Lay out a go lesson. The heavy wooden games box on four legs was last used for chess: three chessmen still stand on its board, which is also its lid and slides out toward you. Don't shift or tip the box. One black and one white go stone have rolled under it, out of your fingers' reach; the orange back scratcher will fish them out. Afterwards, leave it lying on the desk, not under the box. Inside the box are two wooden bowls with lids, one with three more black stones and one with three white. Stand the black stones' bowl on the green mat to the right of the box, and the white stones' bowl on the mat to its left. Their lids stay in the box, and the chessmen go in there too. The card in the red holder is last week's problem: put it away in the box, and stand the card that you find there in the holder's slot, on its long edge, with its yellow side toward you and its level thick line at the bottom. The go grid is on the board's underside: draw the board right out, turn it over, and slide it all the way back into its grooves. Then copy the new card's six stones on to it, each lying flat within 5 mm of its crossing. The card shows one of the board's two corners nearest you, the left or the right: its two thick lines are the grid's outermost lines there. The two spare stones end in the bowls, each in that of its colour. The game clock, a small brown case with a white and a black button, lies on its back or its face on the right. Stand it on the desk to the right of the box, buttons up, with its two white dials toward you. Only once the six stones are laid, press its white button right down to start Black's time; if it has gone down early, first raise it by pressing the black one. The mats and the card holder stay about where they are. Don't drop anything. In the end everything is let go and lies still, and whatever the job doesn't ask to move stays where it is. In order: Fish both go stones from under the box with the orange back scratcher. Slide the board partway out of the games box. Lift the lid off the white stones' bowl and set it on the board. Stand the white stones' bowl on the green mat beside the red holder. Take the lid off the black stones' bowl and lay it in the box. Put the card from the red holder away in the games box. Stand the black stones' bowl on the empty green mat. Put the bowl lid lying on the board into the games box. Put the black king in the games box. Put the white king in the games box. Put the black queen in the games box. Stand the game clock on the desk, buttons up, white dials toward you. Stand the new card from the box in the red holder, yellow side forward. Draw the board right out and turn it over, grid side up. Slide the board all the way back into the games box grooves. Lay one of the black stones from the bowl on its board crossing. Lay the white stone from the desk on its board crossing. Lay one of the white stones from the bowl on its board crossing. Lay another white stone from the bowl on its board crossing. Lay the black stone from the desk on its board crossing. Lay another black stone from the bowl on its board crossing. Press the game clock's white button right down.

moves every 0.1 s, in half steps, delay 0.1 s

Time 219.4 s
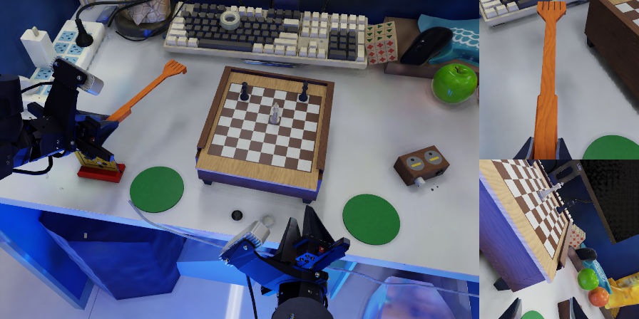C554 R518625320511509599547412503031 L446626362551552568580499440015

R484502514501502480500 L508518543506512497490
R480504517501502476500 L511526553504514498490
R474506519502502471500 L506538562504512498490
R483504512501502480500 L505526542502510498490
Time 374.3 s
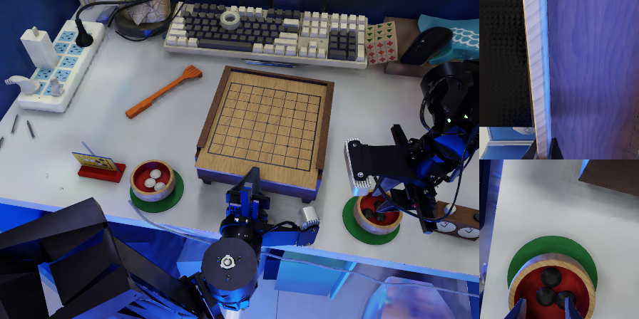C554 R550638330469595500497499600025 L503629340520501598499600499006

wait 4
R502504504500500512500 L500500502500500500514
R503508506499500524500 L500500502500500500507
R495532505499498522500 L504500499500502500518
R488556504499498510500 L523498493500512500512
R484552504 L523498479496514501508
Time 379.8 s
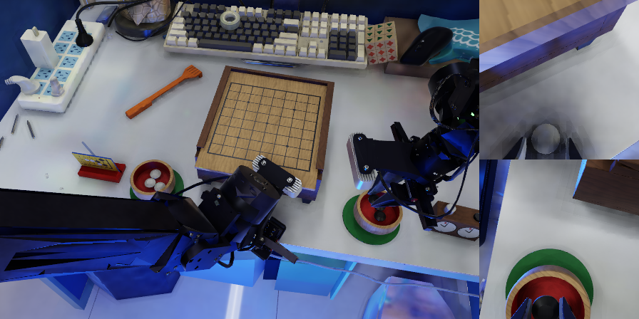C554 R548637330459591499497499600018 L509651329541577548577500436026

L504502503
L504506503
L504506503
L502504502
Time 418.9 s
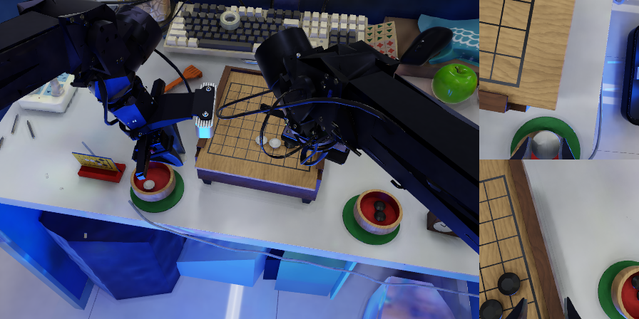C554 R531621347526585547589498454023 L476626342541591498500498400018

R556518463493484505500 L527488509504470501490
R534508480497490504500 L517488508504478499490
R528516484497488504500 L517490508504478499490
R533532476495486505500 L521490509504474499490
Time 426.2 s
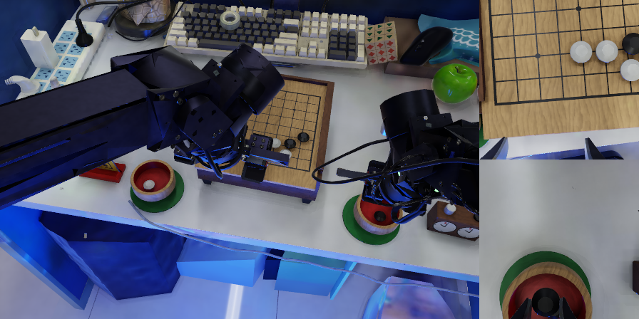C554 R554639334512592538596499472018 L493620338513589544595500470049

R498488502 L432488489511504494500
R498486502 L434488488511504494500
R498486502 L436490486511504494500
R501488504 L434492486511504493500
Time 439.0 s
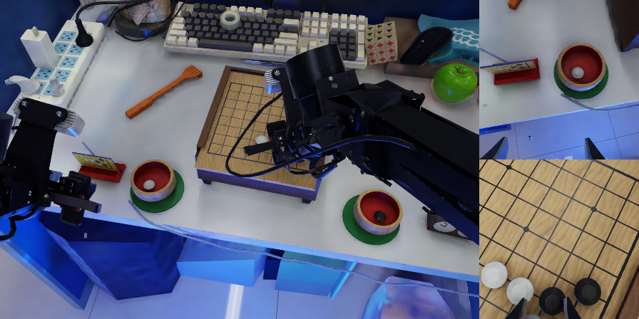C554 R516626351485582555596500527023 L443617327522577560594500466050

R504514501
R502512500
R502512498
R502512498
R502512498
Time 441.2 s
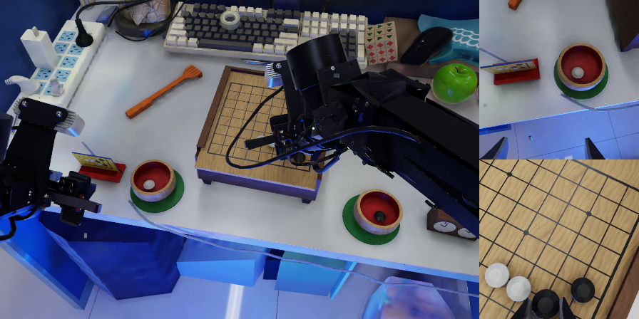C554 R516624351485583554596500527018 L443617327522577560594500466050

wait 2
R500502498500490500490
R499506496500480498490
R499508496500472498490
R499510496500470498490
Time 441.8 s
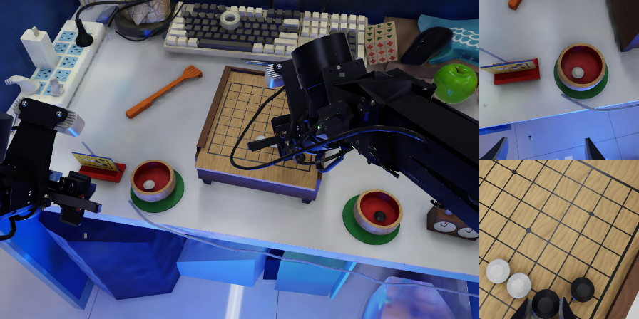C554 R517624351482583553595500533018 L443617327522577560594500466050

R498514500502480500490
R496518502502490500490
R495516505
R495514505
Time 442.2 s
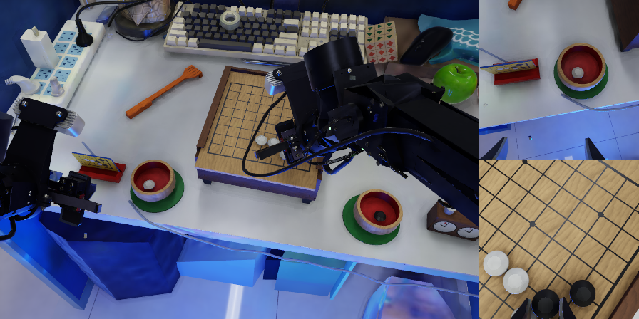C554 R517625351477583551591500541018 L443617327522577560594500466050

R496514502
R498514500
R498512500
R498512500
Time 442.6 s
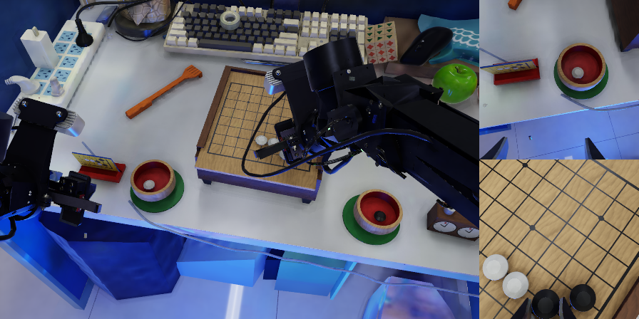C554 R517626351477582552591500542018 L443617327522577560594500466050

R498508500
R498504500
R500502500500500500514
R500502500500500500506
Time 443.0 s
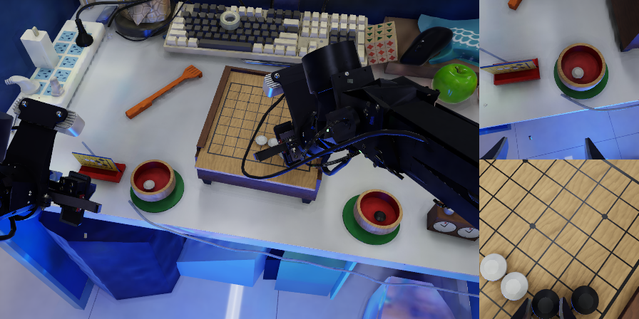C554 R517627351477583551591500542018 L443617327522577560594500466050

hold
hold
hold
hold
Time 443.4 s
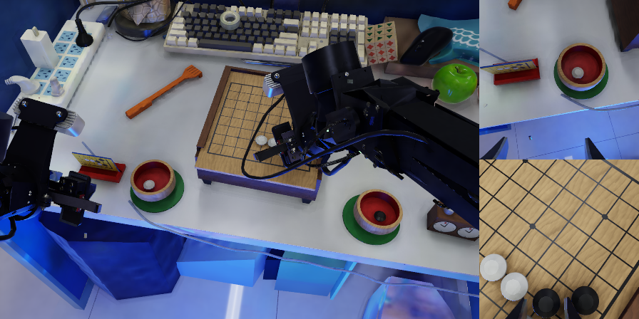C554 R517627351477583551591500542024 L443617327522577560594500466050

hold
R502494498
R501486496
R503476494
R505464489
R507452479
R512448468
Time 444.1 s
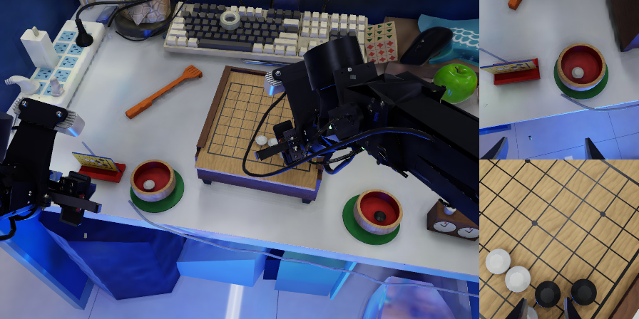C554 R517623349477583551591500542024 L443617327522577560594500466050

R514452454
R517460445
R511476462
R504488483
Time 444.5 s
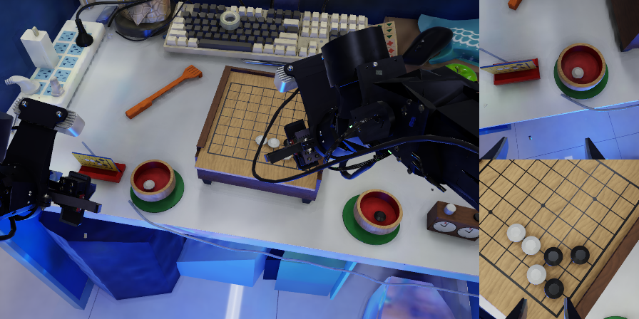C554 R520616343476582551591500542024 L443617327522577560594500466050

R499498494
R499498496
R501498496
R502496498
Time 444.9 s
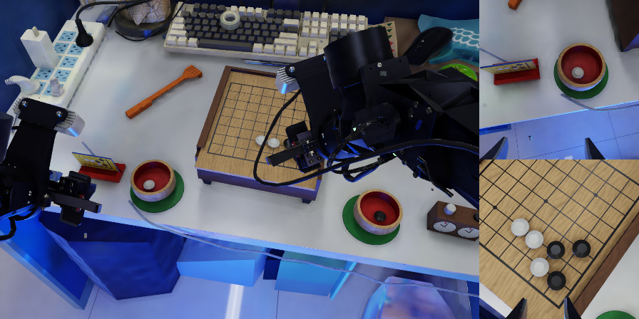C554 R520615341476583551590500543024 L443617327522577560594500466050

hold
hold
hold
hold
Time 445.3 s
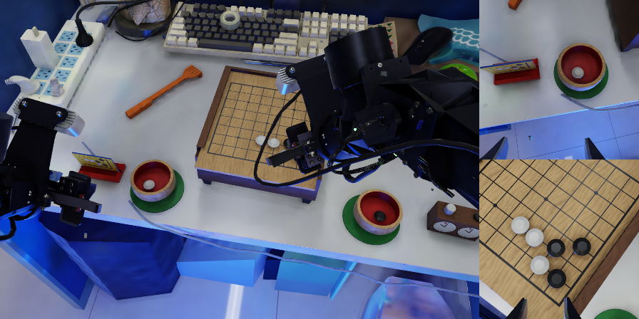C554 R520615341476583551590500543024 L443617327522577560594500466050

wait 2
R529506494498504498477
R557514487496510499477
R569520485494512499489
R569522487494510499500
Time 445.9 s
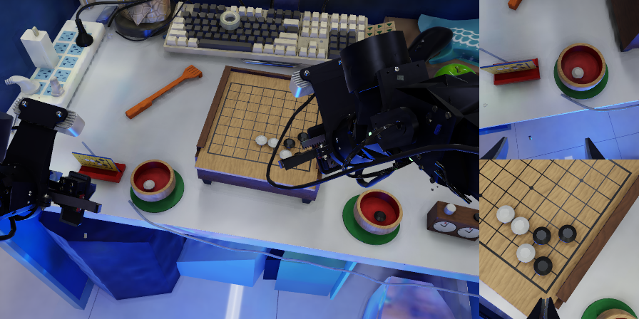C554 R528617339480584550593500537000 L443617327522577560594500466050

R569520485494510499500
R565518486496508499500
R567518485496510499500
R567522485496510499500
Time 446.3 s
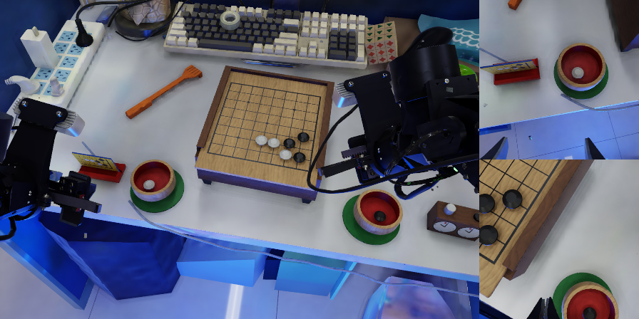C554 R541620336485586548595500531000 L443617327522577560594500466050

R565520488496508499500
R565518486496508501500
R566520483494508501500
R565520486494510499500
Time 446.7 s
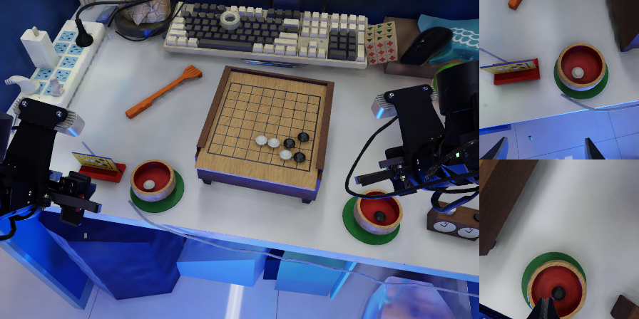C554 R554623333489588547597500523000 L443617327522577560594500466050

R564520484494508499500
R564522482494508499500
R562520482494508501500
R537516487496504501500
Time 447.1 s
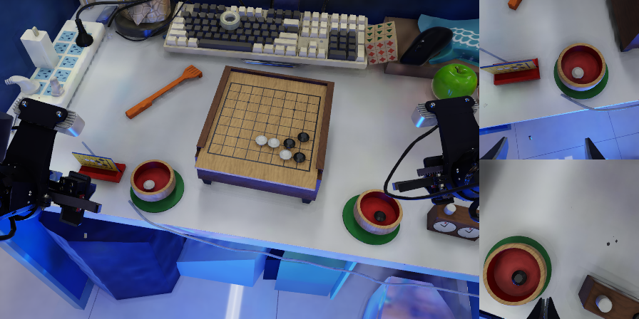C554 R565625331493589545599499517000 L443617327522577560594500466050

R529514488496502501500
R529514490496504501500
R529512490
R525512491496502501500
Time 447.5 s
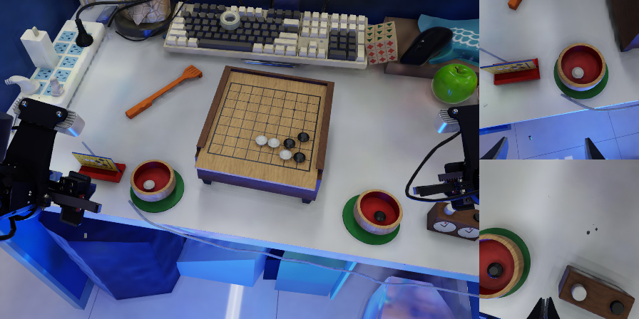C554 R572627329495590544599499513000 L443617327522577560594500466050

R519512491496502501500
R515512492
R513514492
R513514492496502502500
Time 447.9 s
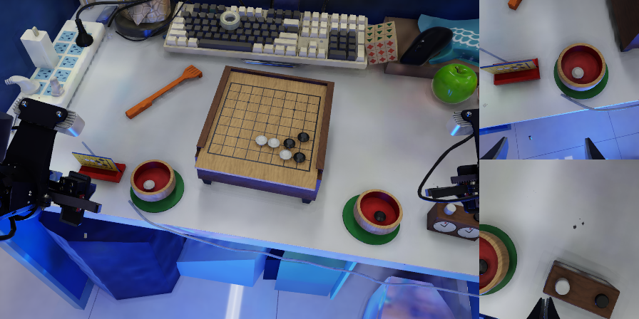C554 R576627328496590544599499511000 L443617327522577560594500466050

R513512494
R511512494
R505512495
R500512498
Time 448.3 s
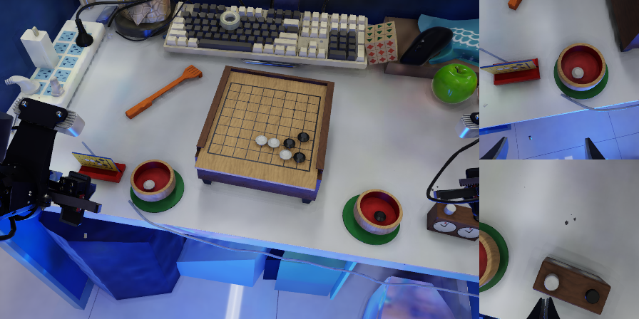C554 R578628328497590543599499510000 L443617327522577560594500466050

R498510498
R500510498
R498510498
R498510498
R500506498
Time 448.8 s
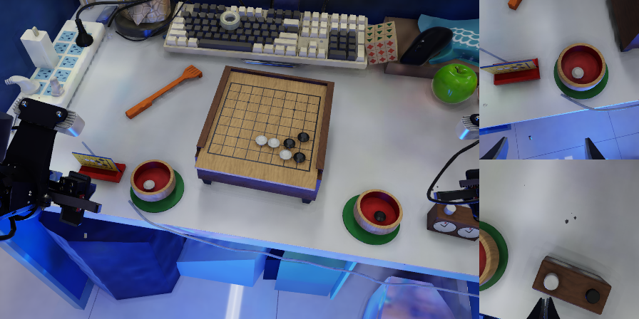C554 R578628328496590543599500510000 L443617327522577560594500466050

hold
hold
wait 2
R501506508
R504508514
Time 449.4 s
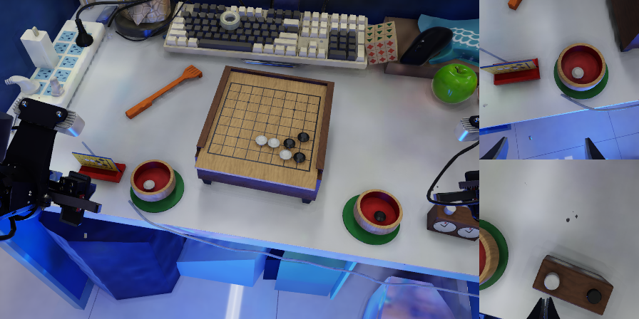C554 R578629327495590542599500511000 L443617327522577560594500466050

R504522512
R501530508
R500532502
R500526502
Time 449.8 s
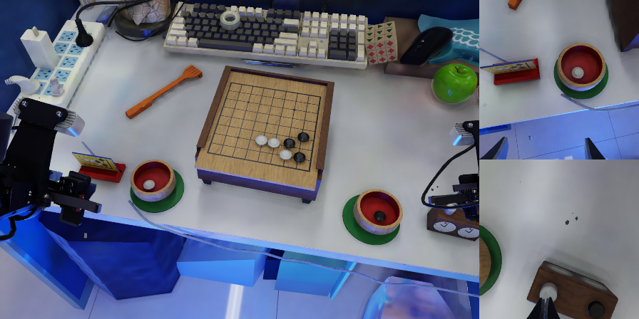C554 R578635328495591542599500511000 L443617327522577560594500466050

R501514504
R501510504
R500510502
R500514502
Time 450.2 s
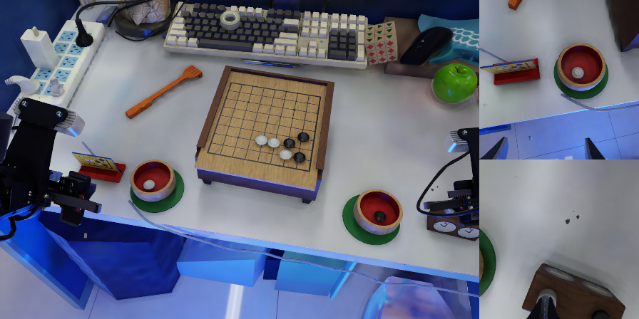C554 R578637329495590543599500511000 L443617327522577560594500466050

R500518500
R502520498
R504520498
R505520495
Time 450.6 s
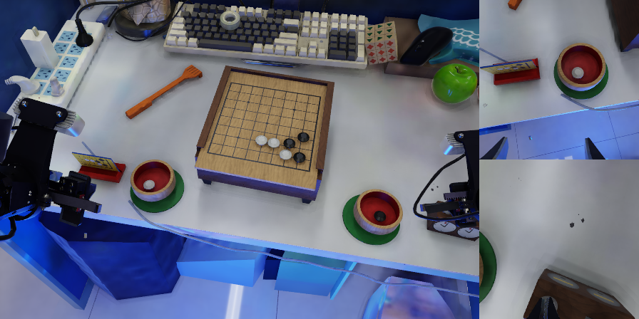C554 R578639330493589545599501512000 L443617327522577560594500466050

R505520493496502497500
R505518489491504495500
R506492483489504495500
R506466483492504497500
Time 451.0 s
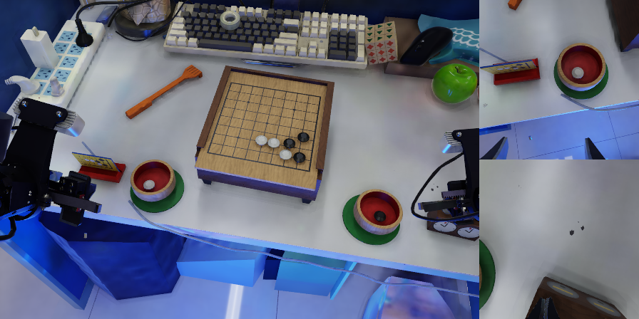C554 R578640331494589545599501512000 L443617327522577560594500466050

R504442485494502499500
R503428494
R501454494
R501482492
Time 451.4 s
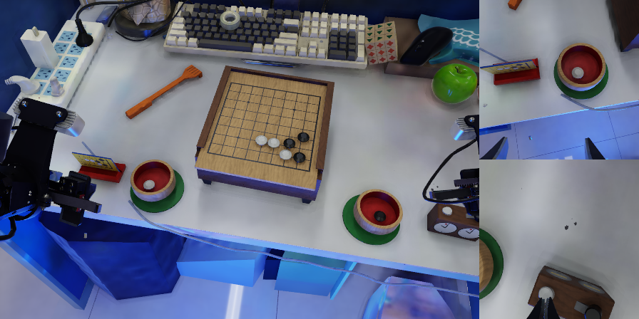C554 R578629330495590543599500511000 L443617327522577560594500466050

R499498494
R502496498
R502496498
R500496498
hold
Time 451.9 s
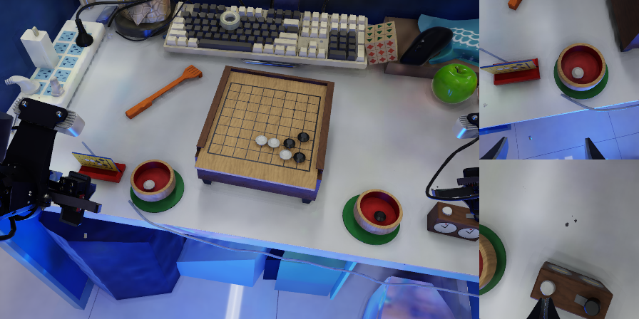C554 R578630329495591542599500511000 L443617327522577560594500466050

R502496500
R502496500
hold
hold
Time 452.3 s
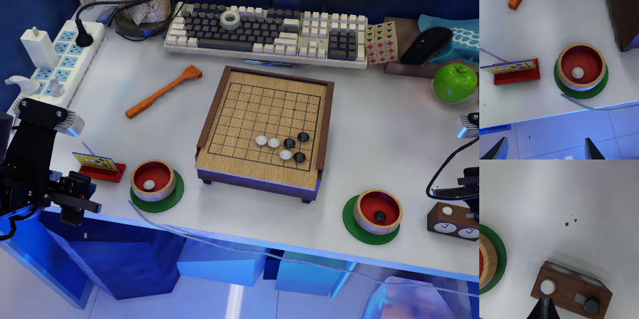C554 R578629329495591542599500511000 L443617327522577560594500466050

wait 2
R482486482508504499540
R463474462516508500540
R462472469518508502540
R462474473519508504520
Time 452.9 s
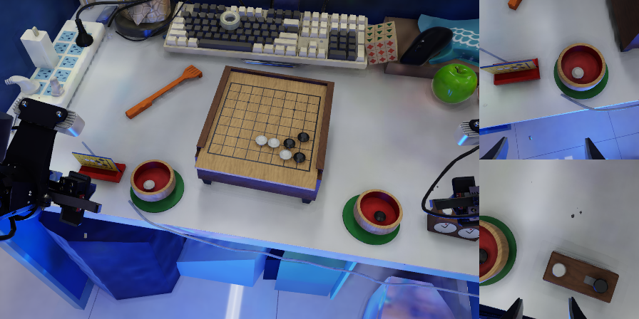C554 R573625323497587549600499508042 L443617327522577560594500466050

R464476470518508502507
R466476470516508502500
R480486486510506503500
R484490488508506501500
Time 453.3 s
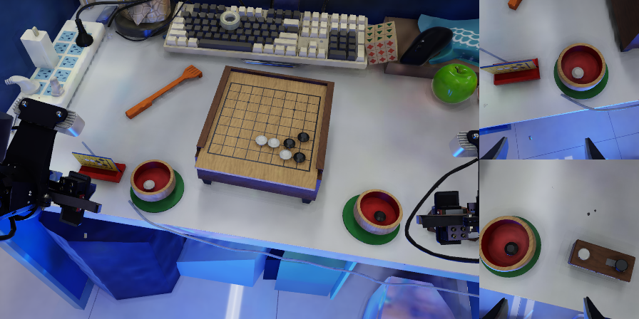C554 R567620318498582557600499505049 L443617327522577560594500466050

R484492486508506501500
R480490486510504501500
R485492490508504501500
R489494491506504501500
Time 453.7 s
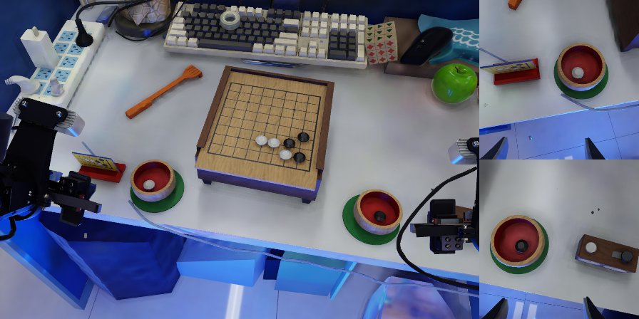C554 R565619315499580561600499502049 L443617327522577560594500466050

R491494493506504501500
R489494493506502501500
R489494495506502501500
R491496495
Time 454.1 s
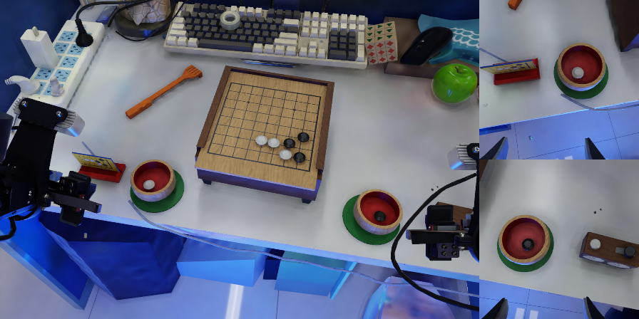C554 R563617313500577563600499501049 L443617327522577560594500466050

R494500499
hold
hold
hold
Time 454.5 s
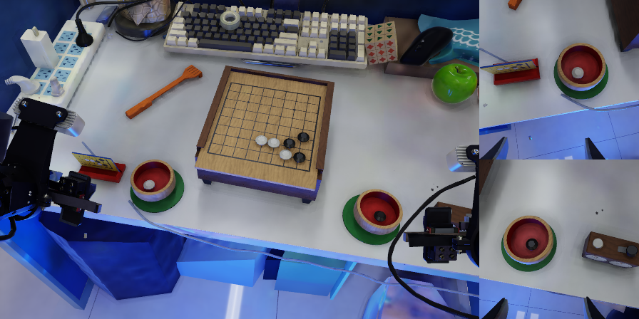C554 R562617312500577564600500501049 L443617327522577560594500466050

hold
hold
hold
hold
hold
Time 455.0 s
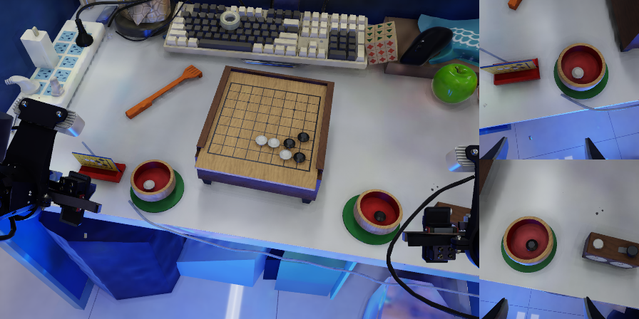C554 R562617312500577564600500500049 L443617327522577560594500466050

hold
hold
hold
hold
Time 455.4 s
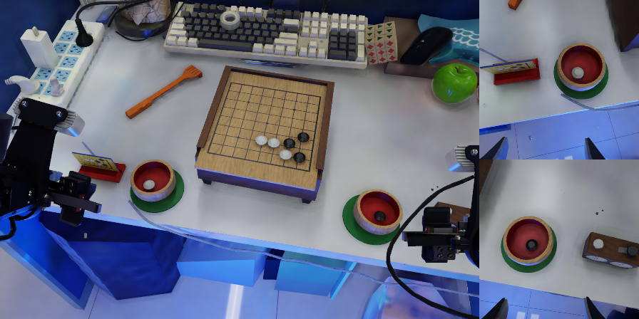C554 R562617313500577564600500500049 L443617327522577560594500466050

hold
hold
hold
hold
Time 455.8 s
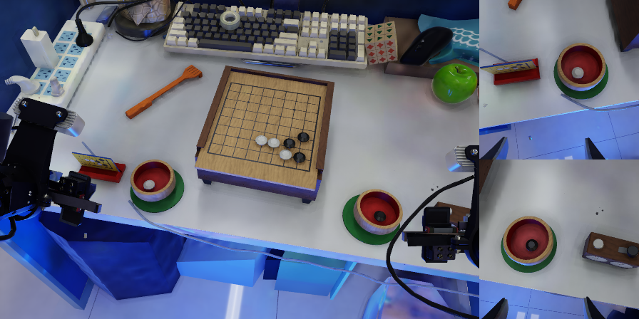C554 R562617313500577564600500500049 L443617327522577560594500466050

hold
hold
hold
hold
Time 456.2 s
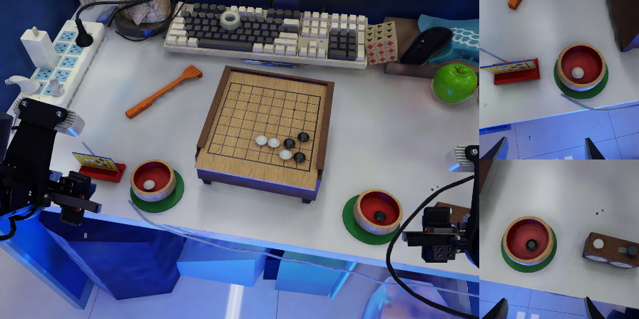C554 R562617313500577564600500500049 L443617327522577560594500466050

done
